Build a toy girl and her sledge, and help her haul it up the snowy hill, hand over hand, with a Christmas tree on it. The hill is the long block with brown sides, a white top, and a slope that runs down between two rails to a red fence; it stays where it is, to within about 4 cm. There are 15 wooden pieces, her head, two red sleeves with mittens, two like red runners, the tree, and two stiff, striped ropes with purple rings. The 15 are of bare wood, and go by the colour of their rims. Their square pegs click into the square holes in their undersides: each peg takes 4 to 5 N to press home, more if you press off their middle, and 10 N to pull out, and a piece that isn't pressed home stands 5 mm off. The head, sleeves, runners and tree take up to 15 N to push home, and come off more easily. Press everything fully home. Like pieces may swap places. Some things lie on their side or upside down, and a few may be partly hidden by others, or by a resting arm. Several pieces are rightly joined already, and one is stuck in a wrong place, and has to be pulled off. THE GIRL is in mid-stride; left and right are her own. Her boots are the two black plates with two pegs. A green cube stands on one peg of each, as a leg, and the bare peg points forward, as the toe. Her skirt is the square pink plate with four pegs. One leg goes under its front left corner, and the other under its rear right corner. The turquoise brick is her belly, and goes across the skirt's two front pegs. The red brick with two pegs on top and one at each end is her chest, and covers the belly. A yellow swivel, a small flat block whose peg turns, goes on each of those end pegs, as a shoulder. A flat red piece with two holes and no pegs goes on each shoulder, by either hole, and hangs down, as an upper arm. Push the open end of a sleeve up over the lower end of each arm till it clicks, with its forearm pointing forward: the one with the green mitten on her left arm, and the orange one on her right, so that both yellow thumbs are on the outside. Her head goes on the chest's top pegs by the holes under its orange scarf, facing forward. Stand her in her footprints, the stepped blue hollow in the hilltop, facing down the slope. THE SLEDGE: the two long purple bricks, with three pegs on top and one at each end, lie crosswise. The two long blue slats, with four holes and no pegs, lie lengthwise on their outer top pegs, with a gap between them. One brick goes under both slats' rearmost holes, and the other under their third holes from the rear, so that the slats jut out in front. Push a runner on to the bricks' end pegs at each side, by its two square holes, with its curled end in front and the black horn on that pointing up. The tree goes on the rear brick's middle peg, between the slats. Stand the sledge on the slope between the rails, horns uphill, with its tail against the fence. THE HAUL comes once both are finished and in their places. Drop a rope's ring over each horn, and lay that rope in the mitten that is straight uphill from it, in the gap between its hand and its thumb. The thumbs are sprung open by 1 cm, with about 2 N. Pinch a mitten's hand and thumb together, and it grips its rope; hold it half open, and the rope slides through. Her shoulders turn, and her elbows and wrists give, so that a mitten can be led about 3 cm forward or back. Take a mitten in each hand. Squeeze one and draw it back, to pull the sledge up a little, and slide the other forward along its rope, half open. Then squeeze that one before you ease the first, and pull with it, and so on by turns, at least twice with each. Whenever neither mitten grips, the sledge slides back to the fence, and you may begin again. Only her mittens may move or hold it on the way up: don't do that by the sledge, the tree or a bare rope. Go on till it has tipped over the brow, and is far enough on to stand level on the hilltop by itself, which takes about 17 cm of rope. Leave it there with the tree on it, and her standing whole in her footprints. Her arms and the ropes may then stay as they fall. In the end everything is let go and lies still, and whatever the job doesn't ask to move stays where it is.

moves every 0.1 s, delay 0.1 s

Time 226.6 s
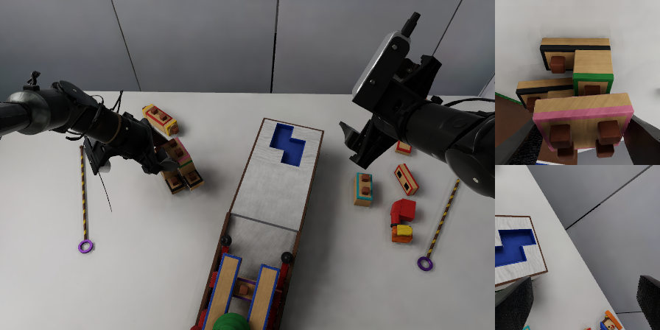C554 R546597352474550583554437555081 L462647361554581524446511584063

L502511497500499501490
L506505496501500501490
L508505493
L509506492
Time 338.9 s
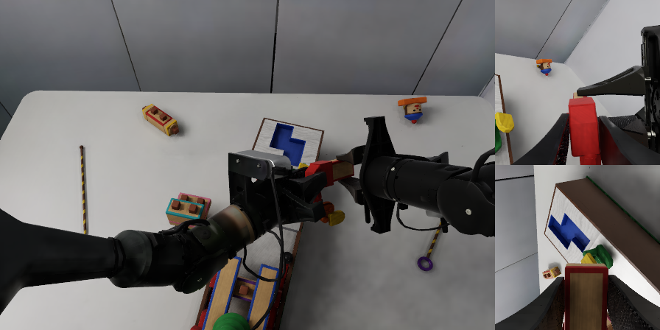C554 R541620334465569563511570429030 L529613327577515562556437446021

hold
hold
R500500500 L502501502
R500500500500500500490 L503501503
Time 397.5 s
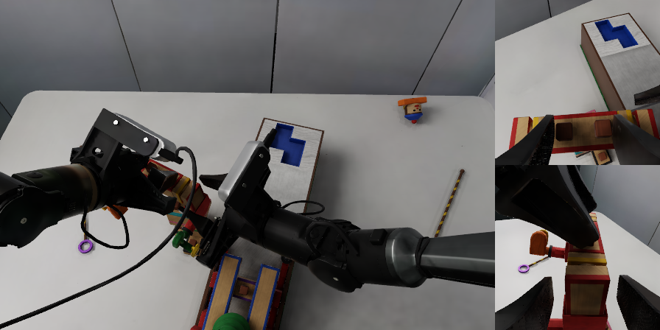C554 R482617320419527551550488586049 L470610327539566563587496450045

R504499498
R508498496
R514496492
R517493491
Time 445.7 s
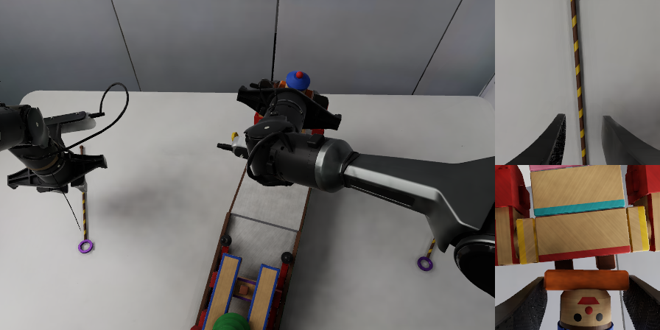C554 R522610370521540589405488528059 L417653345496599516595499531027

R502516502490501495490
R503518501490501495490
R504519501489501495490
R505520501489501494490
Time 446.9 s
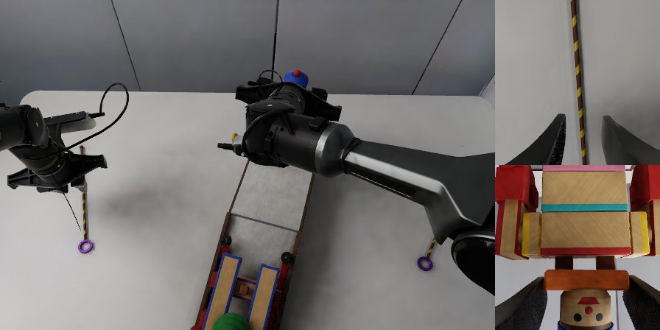C554 R522611369522549584404497527059 L417653345496599516595499531027

R502507501
R502507501
R502507501
R502507501
R502507501
R502506501
R502506501
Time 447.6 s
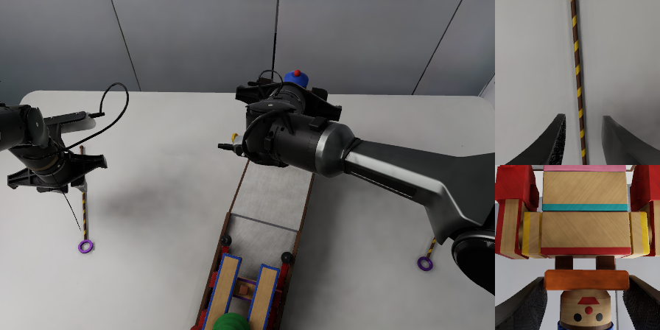C554 R522611369522550584404497527059 L417653345496599516595499531027

R502505501
R502505500
R502505501
R502506501
R502506501
R502506500
R502505500
R502505500
R501503500
R501500500
R501495500
R501491500500500500490
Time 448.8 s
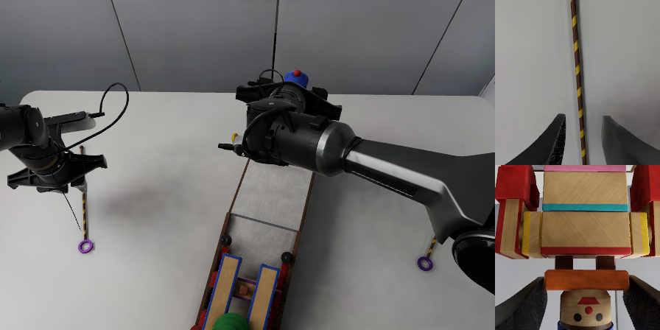C554 R522611369522551583404498527059 L417653345496599516595499531027

R500490500503500496490
R499489500506501493490
R499488500507502490490
R498489500508502489490
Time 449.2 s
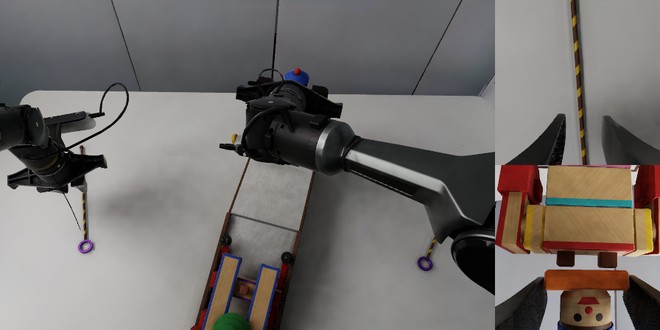C554 R522610369524549584404501527059 L417653345496599516595499531027

R497490499507502491490
R498491499506501494490
R498492499504501497490
R499492499503501498490
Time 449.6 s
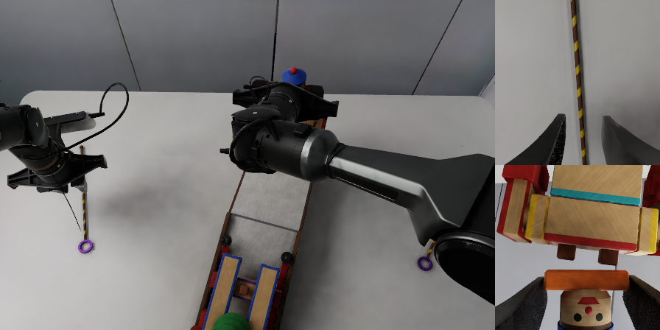C554 R522609369528543586404509527059 L417653345496599516595499531027

R499493499503501499490
R499494499
R499494499
R499494499
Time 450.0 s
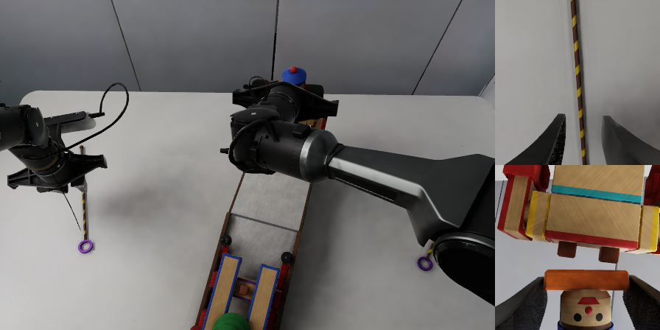C554 R522609369529542586404510527059 L417653345496599516595499531027

R499494499
R499494499
R499494499
R499494499
R499494499
R499495499
R499497500
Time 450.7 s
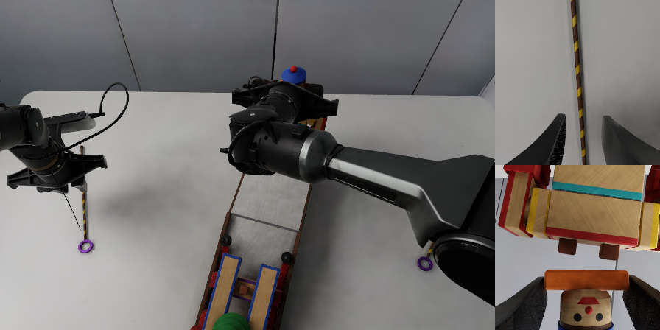C554 R522608369529541586404510528059 L417653345496599516595499531027

hold
hold
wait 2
R499503499
R498507499
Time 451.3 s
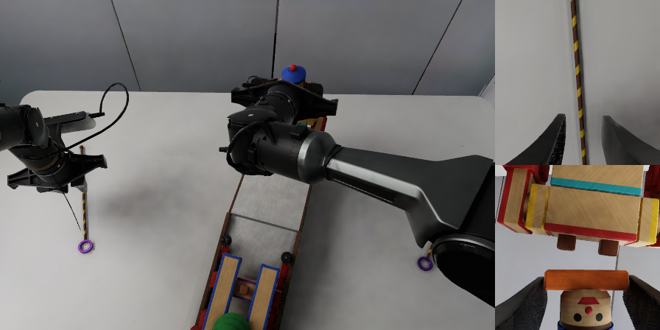C554 R521607369530540587405510528059 L417653345496599516595499531027

R498511498
R499515498498499499490
R499517498
R498518499
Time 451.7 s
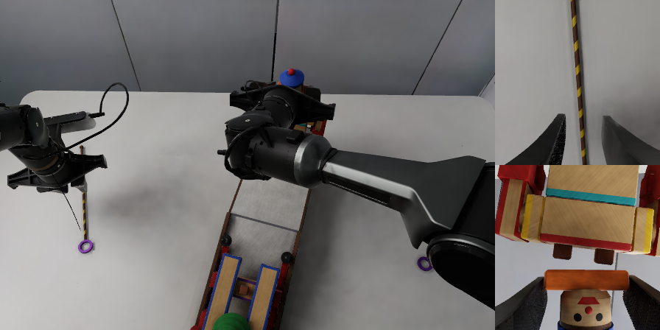C554 R521609369530540587405509528059 L417653345496599516595499531027

R497516499
R497518499
R504513501498499500490
R510508503498499501490
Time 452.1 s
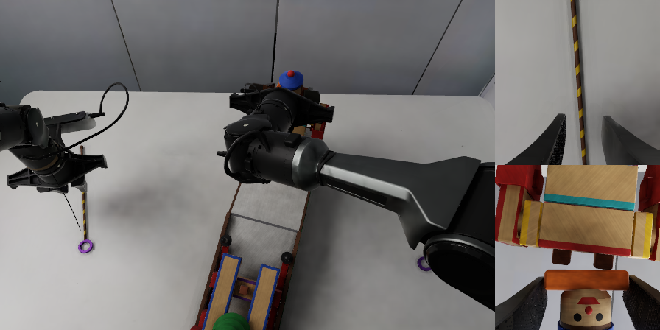C554 R521610369530538587405508529059 L417653345496599516595499531027

R512509503
R513509504497499500490
R514509504497500499490
R514509504497501499490
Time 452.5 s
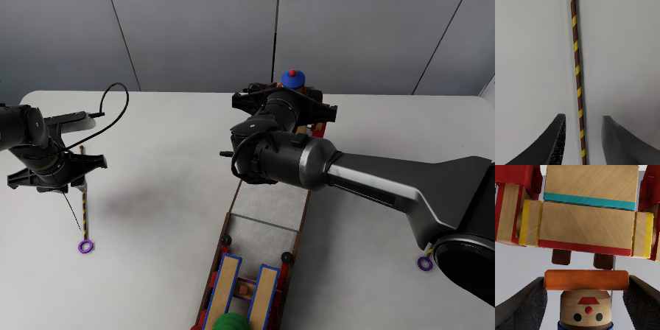C554 R521610370527538588404507527059 L417653345496599516595499531027

R512510503495501501490
R510511502493501503490
R509512501492501505490
R508513500492500505490
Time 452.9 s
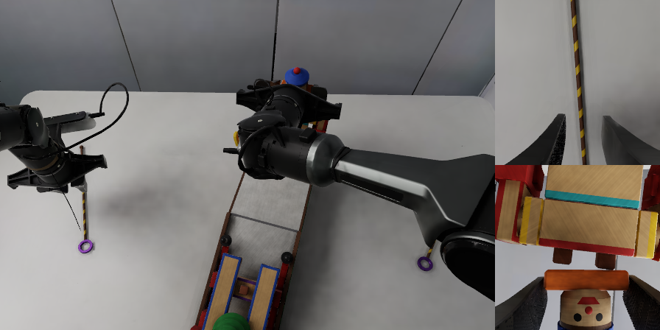C554 R523609370526540588404505526059 L417653345496599516595499531027

R507513500492501506490
R506512500493501506490
R504512500493501507490
R504512500493500507490
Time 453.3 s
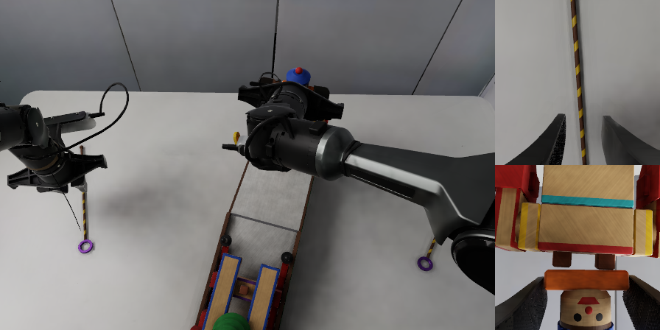C554 R523610370523546586403499526059 L417653345496599516595499531027

R502517498493501504490
R500520496494502501490
R498513496496502500490
R497506497497501499490
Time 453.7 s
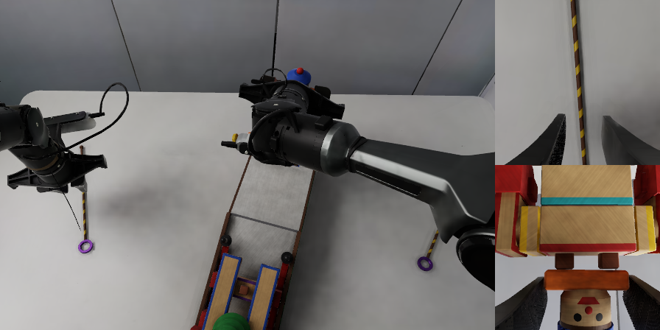C554 R523610370521548585404496527059 L417653345496599516595499531027

R499506498496501499490
R500507498496501499490
R500507498497500499490
R500507498
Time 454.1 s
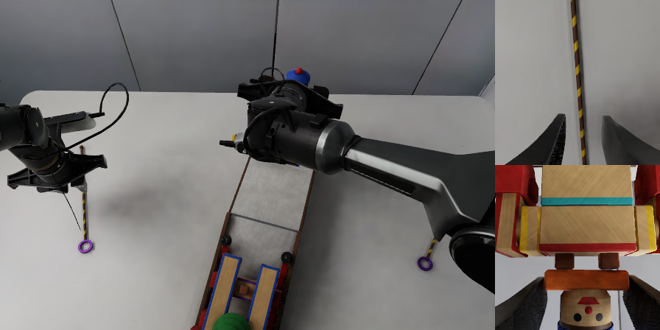C554 R523610370523549584404497528059 L417653345496599516595499531027

R500507498
R500507498
R500507498
R500507498
R500506498
R500506499
R500506499
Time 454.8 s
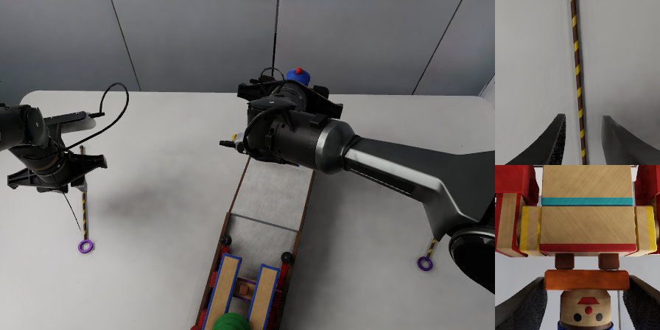C554 R523611370523549584404497528059 L417653345496599516595499531027

R500506498
R500506498
R500506499
R500506499
R500506498
R500506499
R500503499
R500500499
R500495499
R501491500500500501490
R503491501498500505490
R504490502496500508490
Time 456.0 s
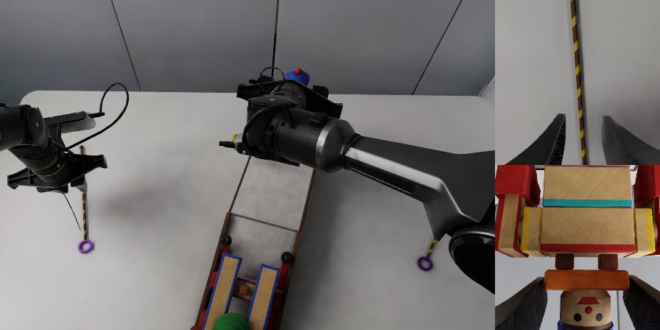C554 R522611370523551583404498528059 L417653345496599516595499531027

R504490502495500511490
R504489503495499512490
R503489503496499510490
R502489503498499508490
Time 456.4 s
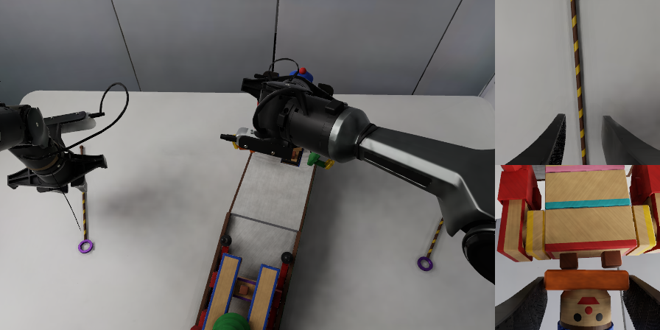C554 R524610370519559579405492529059 L417653345496599516595499531027

R500489503500499506490
R499489502501499504490
R499489502502499503490
R499489502502499503490
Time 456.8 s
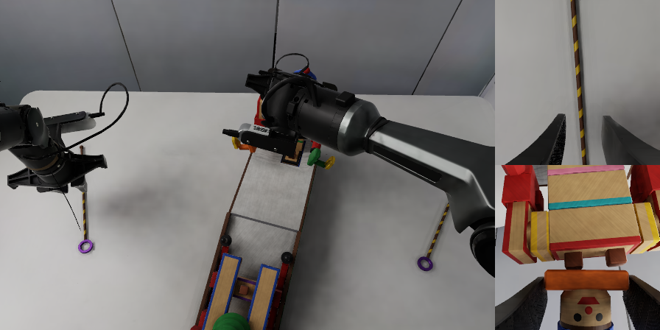C554 R524610370517562577405489530059 L417653345496599516595499531027

R499489503502499503490
R499489503503499503490
R499489503503499503490
R499490503503499503490
R500490502502499502490
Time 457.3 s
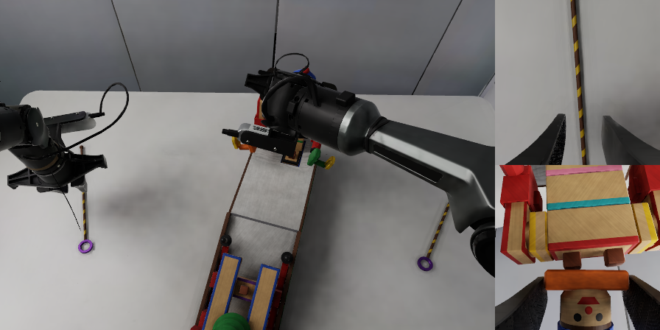C554 R524610370517562577405489529059 L417653345496599516595499531027

R500490502502499502490
R500490502502500502490
R500490502502500502490
R500489502503500502490
R500490502503500502490
R500484504504499503490
R501478505505499504490
R501479504505499504490
R500481504505499504490
R500491503503499502490
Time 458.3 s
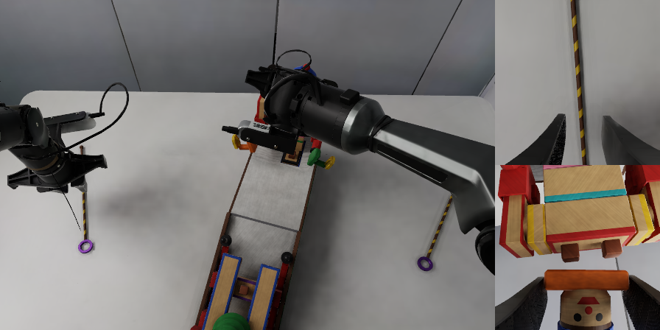C554 R524608370515561578405487529059 L417653345496599516595499531027

R500499502501500500490
R500498502
R501498502
R501497502
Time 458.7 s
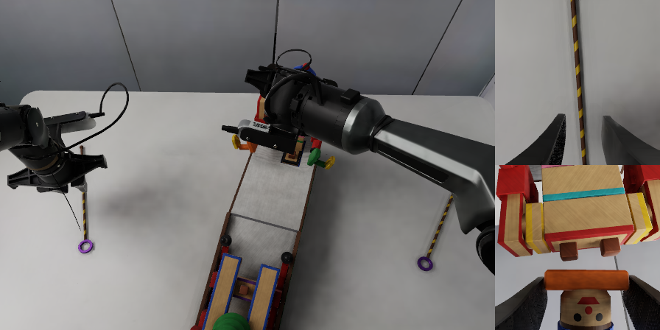C554 R524608370515561578405487529059 L417653345496599516595499531027

R501496502
R501495502
R501495502
R501496502
R501496502
R501496502
R501495502
R501496502
R501496503
R501496503
R502492504
R503488505
R502489505
R501492503
R502495502
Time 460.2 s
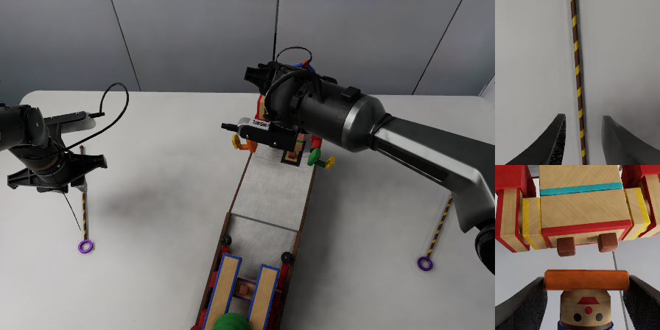C554 R524608371515561578405487528059 L417653345496599516595499531027

R502496502
R502495502
R502495502
R502495502
R502495502
R502495502
R501496502
R501496502
R500496501
R500496501
R500496501
R500496501
R500496501
R500497501
R500497500
R500497500
R500498500
R500497500
R500498500
R500498500
R500498500
R500498500
R500498500
R500498500
hold
R501503501
R501507503501499501490
R501510503
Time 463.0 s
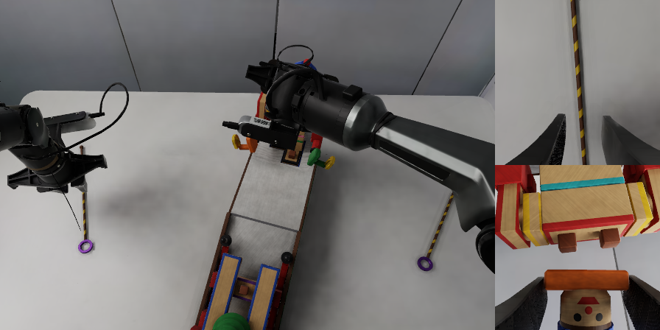C554 R524607371515560579405486529059 L417653345496599516595499531027

R500513502
R499514500
R499516500
R498516499
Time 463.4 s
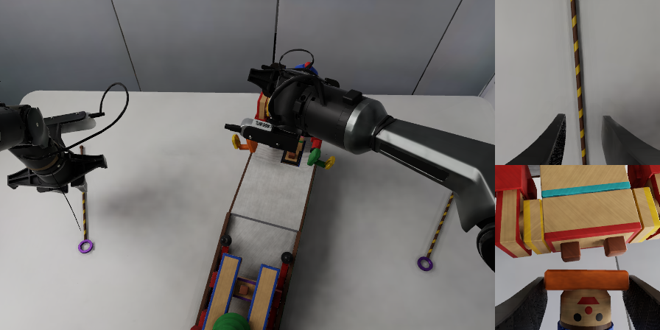C554 R525609372514559579405485528059 L417653345496599516595499531027

R497515499
R494510497
R491507494499501500490
R489507493
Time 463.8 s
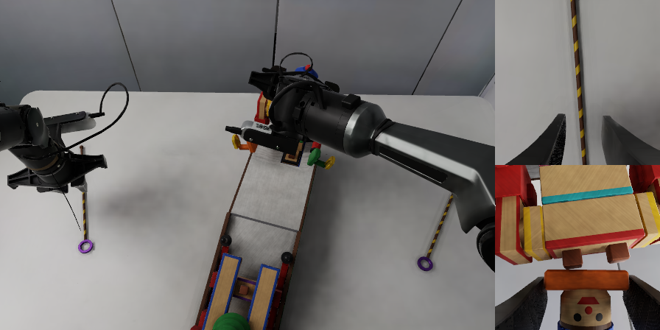C554 R525610372514558580406484529059 L417653345496599516595499531027

R486508491
R488509492
R490510494498500500490
R494512495499500497490
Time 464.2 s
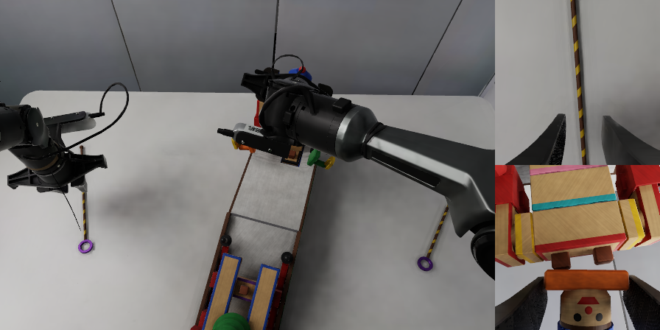C554 R522610370514558580406484529059 L417653345496599516595499531027

R495514496500500494490
R496515496501500492490
R496516496502500492490
R496516496502499492490
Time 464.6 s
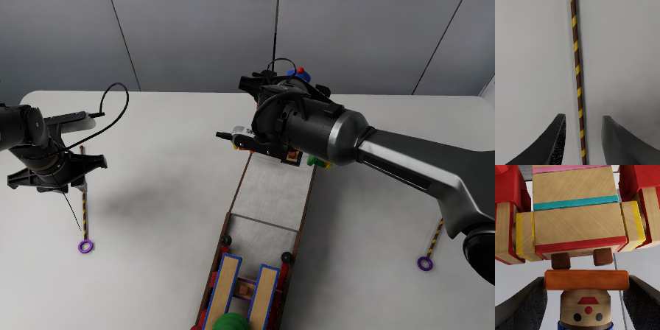C554 R522610370518555581405488529059 L417653345496599516595499531027

R496516495502499492490
R497517496501499492490
R498517497501500492490
R501514500500500496490
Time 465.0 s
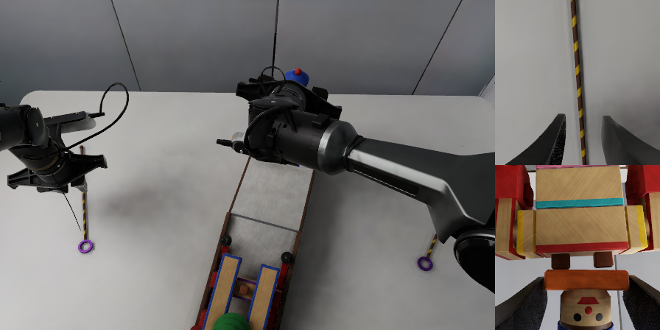C554 R522610370521550584404494528059 L417653345496599516595499531027

R503511503500499499490
R504508503498499499490
R504507502496500498490
R503507501496500498490
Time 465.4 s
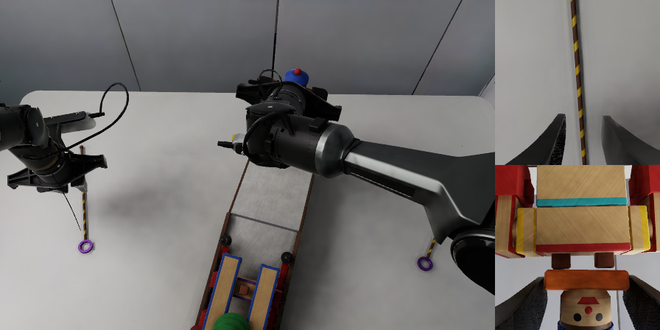C554 R522610370522548585404495528059 L417653345496599516595499531027

R502507500496500498490
R501507499
R501507499
R501507499
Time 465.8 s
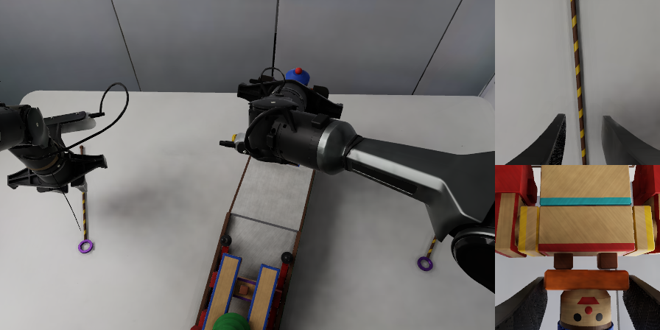C554 R522610370522549584404497527059 L417653345496599516595499531026

R501507499
R500507499
R500507499
R501507499
R501507499
R501507499
R501507499
R501507499
R501503500
R500500500
R501495500500500500490
R501491500
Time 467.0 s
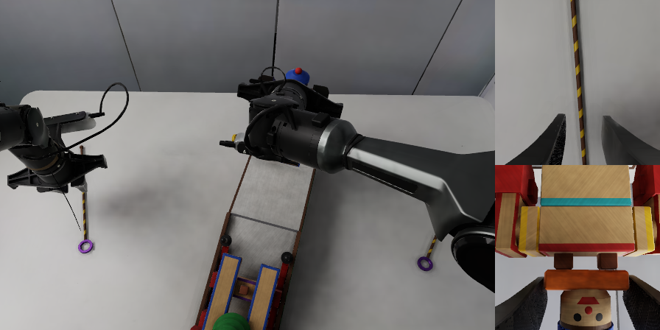C554 R522611370522550584404497527059 L417653345496599516595499531026

R502490499505500502490
R503489497508501504490
R503490496511501506490
R502491496512500507490
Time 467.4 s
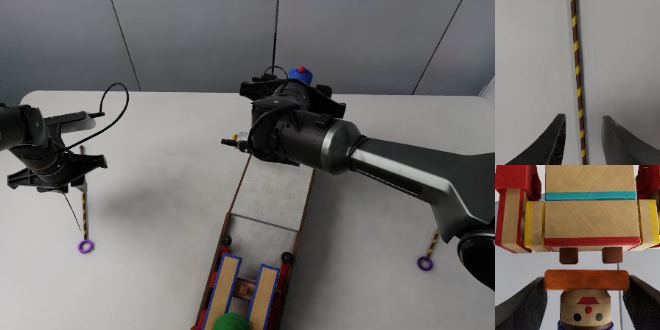C554 R523609370522549584404496528059 L417653345496599516595499531026

R499492496510499506490
R497493497508498505490
R496494498505498503490
R496494499503498501490
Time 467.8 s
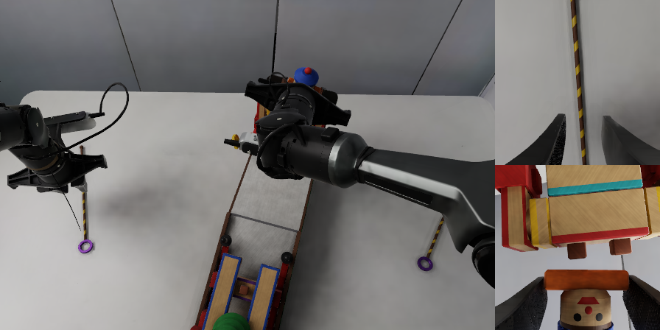C554 R525608369521541589405487529059 L417653345496599516595499531026

R495495499
R495495499
R496495499
R496495499
R496495499
R496495499
R496495499
R496496499
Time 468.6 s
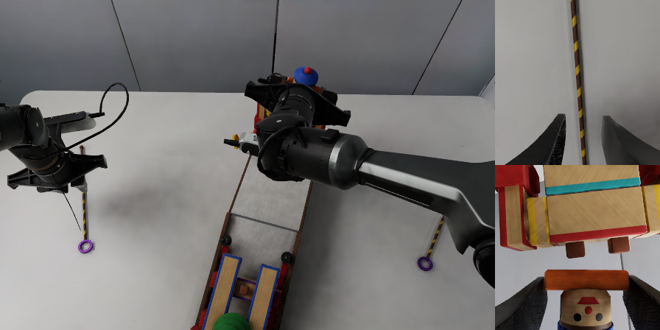C554 R525608369521540589405487528059 L417653345496599516595499531026

R497497499
hold
hold
hold
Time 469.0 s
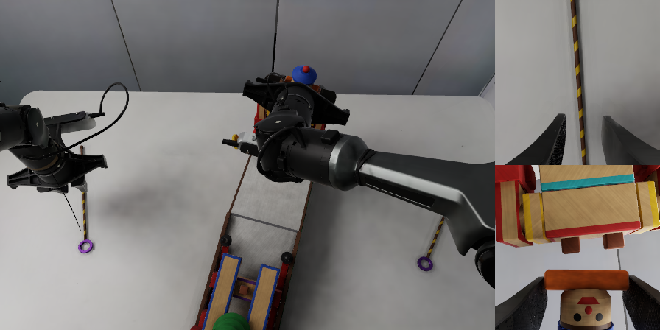C554 R524607369520539590405487527059 L417653345496599516595499531026

hold
R498507500
R497514500499499500490
R497516500
R498516501
R499517501
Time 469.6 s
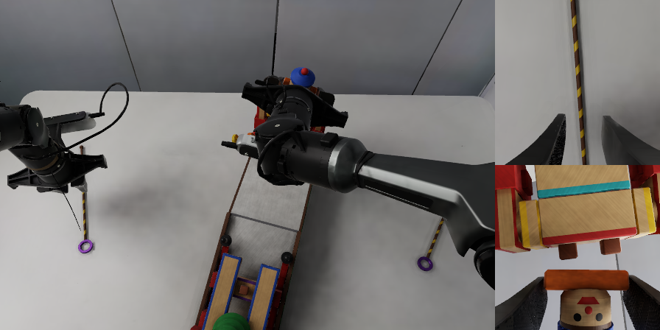C554 R523608369519539590405486526059 L417653345496599516595499531026

R500518500
R500518500
R500519500
R499516501
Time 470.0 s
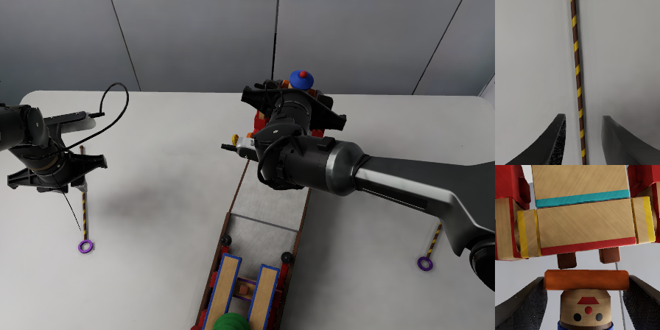C554 R523610369518538591404485525059 L417653345496599516595499531026

R498514502497502498490
R497513503497502498490
R497513503497503498490
R497513502497502498490
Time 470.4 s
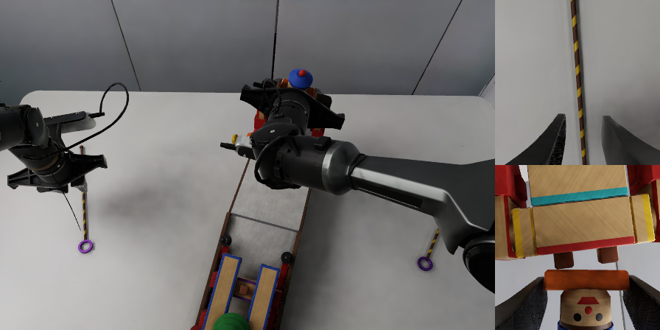C554 R523609370519537591405486526059 L417653345496599516595499531026

R497513500497502499490
R500514501495502498490
R503515503492503497490
R503516502490502496490
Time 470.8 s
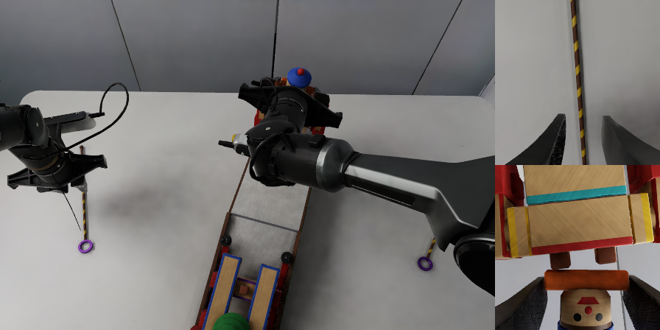C554 R522609371521537590405487528059 L417653345496599516595499531026

R503517501490501496490
R502518500490501496490
R502519501490501495490
R503519500489502495490
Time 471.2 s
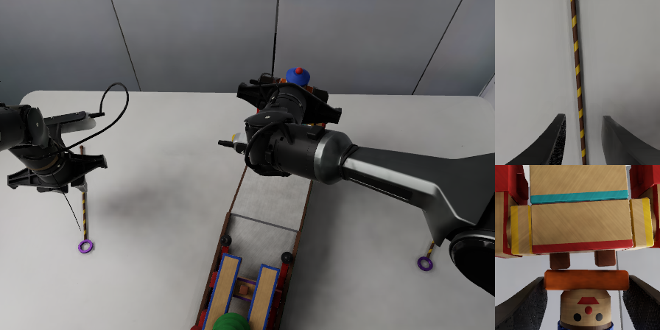C554 R522610371522542588404492528059 L417653345496599516595499531026

R504520500489502495490
R504518500492501498490
R504516499495500500490
R502510498496499501490
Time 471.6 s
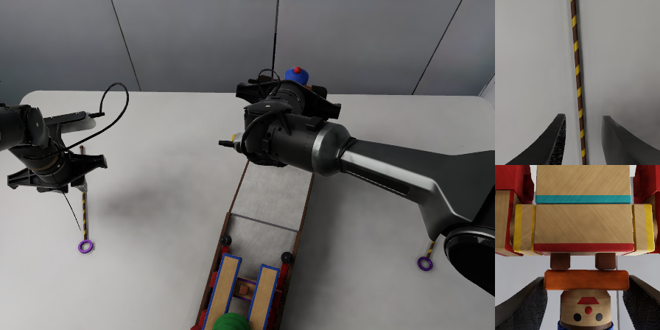C554 R522610371523547585404497528059 L417653345496599516595499531026

R501505496496499501490
R501506497496500500490
R501507497497500500490
R502506499
